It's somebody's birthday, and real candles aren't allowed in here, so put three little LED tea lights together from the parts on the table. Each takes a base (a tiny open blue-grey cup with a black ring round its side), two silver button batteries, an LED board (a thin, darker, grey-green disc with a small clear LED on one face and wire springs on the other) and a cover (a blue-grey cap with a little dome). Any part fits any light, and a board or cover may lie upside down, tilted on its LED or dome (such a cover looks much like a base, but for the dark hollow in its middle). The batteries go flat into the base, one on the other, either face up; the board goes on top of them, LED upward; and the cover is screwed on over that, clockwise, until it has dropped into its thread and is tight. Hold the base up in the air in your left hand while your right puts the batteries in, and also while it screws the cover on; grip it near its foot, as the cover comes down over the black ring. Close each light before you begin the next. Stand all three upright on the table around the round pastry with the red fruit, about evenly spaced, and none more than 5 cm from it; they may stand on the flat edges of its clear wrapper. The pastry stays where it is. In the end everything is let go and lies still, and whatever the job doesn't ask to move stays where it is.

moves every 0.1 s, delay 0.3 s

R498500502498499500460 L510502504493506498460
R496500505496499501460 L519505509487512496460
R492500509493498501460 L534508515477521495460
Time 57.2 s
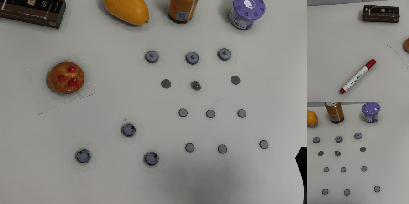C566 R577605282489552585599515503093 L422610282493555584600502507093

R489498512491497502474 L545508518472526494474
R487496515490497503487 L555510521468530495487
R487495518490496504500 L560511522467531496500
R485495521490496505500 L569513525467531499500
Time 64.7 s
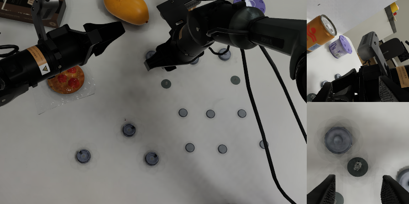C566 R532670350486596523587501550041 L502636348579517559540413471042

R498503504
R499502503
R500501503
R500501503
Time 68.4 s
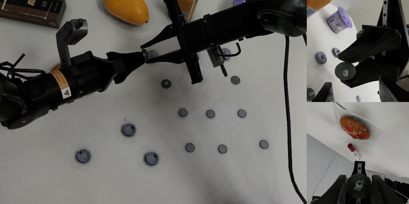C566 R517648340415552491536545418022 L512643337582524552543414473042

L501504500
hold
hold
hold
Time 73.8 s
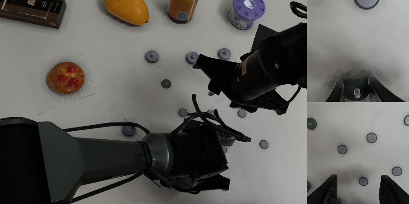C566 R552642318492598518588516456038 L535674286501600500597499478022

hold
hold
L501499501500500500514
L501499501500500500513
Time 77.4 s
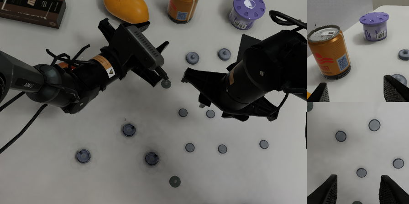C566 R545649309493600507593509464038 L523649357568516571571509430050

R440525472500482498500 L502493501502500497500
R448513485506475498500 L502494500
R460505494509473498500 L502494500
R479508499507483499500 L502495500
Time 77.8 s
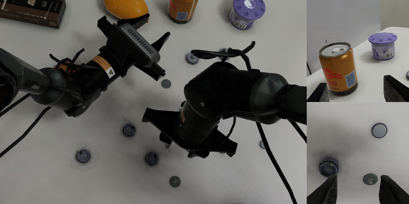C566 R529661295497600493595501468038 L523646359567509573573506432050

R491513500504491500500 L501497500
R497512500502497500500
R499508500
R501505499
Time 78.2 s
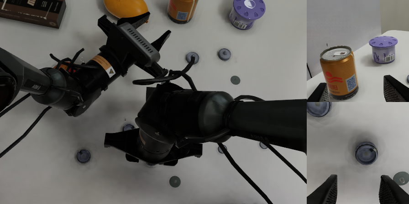C566 R519664294499600499599501490038 L523645359567506574573506432050

R501503498
R501503498
R501503498
R501503498
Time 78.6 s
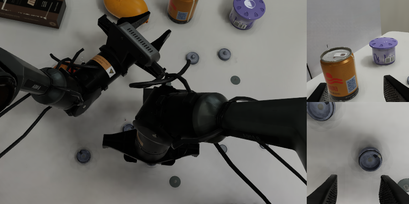C566 R519665294499600500600501490038 L523645359567506574573506432050

R500502498
hold
hold
hold
hold
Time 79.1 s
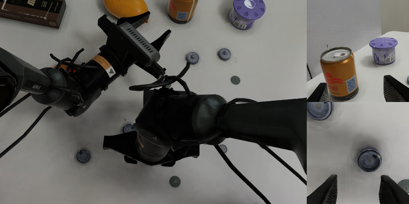C566 R519665294499600500600501491038 L523645359567506574573506432050

R504503502
R508505504
R510509505
R510513506
R507515506
R504516505
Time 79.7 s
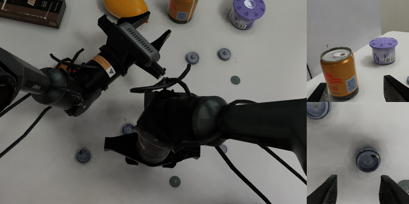C566 R521667294499600500600501491038 L523645359567506574573506432050

R502513504
R501509503
R501505503
R501502503
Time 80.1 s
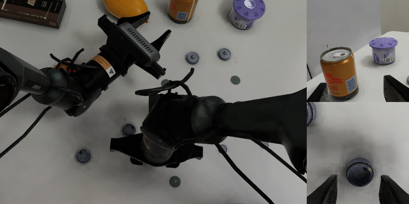C566 R522672295499600500600501491038 L523645359567506574573506432050

R502500503
R502500502
R502500502
R502500502
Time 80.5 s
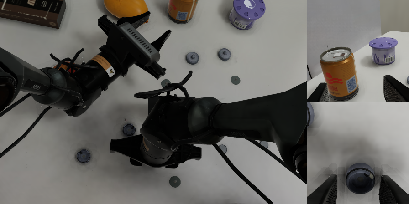C566 R522673295499600500600501491038 L523645359567506574573506432050

R501500502
hold
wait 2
R500500500500500500474
R500499500500500500474
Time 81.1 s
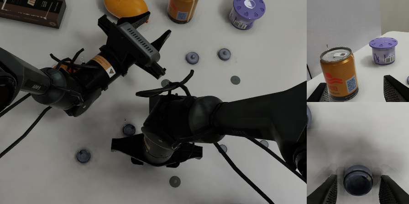C566 R523673295499600500600501491038 L523645359567506574573506432050

R500499500500500500486
R500500500500500500489
R500493500500501500489
R500486500500500500489
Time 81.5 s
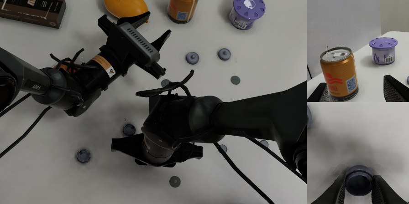C566 R523673295499600500600501491024 L523645359567506574573506432050

R514476503497510500490
R529470505494519500490
R547469518489537500490
R558472528486549500490
R555470539488557502490
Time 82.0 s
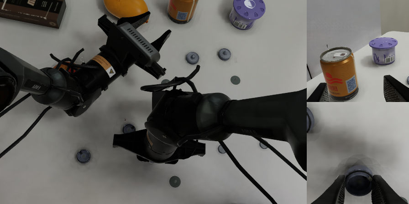C566 R526668298498600500599502483024 L523645359567506574573506432050

R545466547492559503490
R532453553499544505490
R526443557505529506490
R516445546506515506490 L513503489500503501500
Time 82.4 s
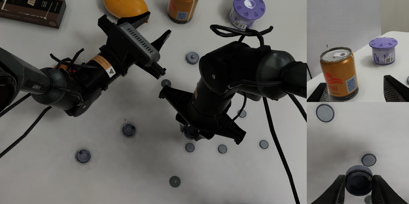C566 R544659311494599491573498431024 L523645359567506574573506432050

R510451534505509505490 L525506478500507502500
R503470515502505503490 L543510463502512503500
R499484504 L554512454504514504500
R497493498 L560510449505515504500
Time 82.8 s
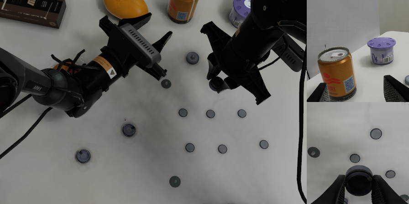C566 R552642329487599500551507415024 L528646355571506570570506429050

R497494498 L562508447505516503500
R497494499 L551503457500512500500
R497494499 L540500467495509497500
R497495499 L522500483495504497500
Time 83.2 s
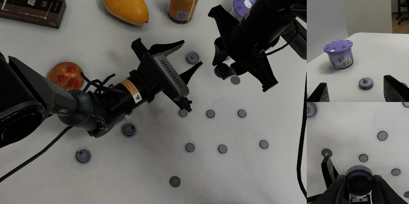C566 R552640330487599501551507414024 L546649340581505559558510419050

R498497499 L510501495497501498500
R502509501 L502502501
R505520502 L499502504
R506523502 L499501504
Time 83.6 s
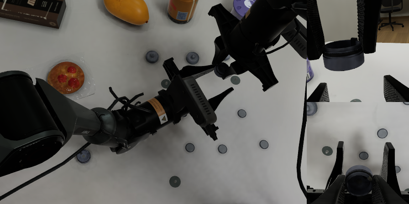C566 R552639330486599500550507414024 L556649331586504552551506414050

R505522502 L499501504
R503515502 L499501503
R502510502 L499501503
R502508501 L499501502
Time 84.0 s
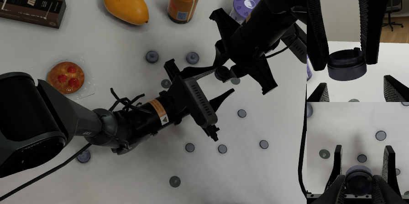C566 R553643330486599500549507413024 L556649331585504552552506415050

R502507501
R501505500
R500503500
hold
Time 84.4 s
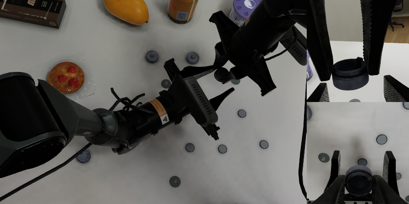C566 R554645330486599500550507413024 L556649332585504552552506415050

hold
hold
hold
R502503500
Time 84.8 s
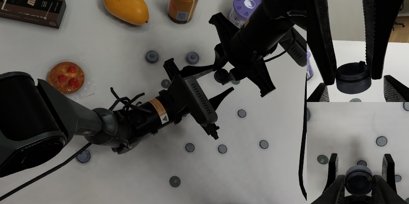C566 R554646330486599500550507414024 L556649332585505553552506415050

R504505501
R504505501
R502504501
R501502500
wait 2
